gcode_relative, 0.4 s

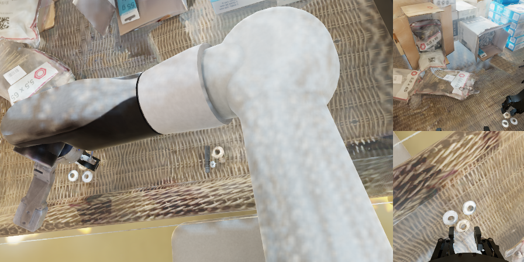R 302 222 22, 7 37 -93, 47 81 36, 32. L 261 436 222, 75 -32 -58, -40 -92 0, 69. Camera 113 -215 711, 29 25 -92, -7 -96 -28

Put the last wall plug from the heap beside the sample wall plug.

T1 G91 G1 X0.0 Y-0.3 Z5.1 A0.0 B0.0 C0.0 S29.6
